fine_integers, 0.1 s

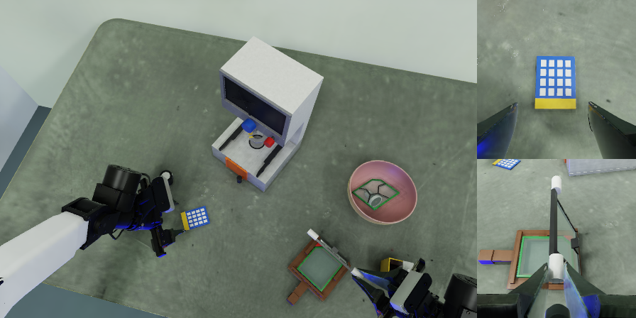R 282 -201 90, 37 72 -58, 86 -50 -7, 12. L 319 192 39, 30 -47 -83, -85 -53 0, 62. Camera 159 7 787, 40 10 -91, 24 -97 -1
28198,-20056,8997,-21157,-11666,-10339,1181,31916,19229,3885,24189,-13410,7332,6173

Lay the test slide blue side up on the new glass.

28187,-20029,9022,-21152,-11666,-10340,616,31923,18907,4167,23854,-13425,7444,6062
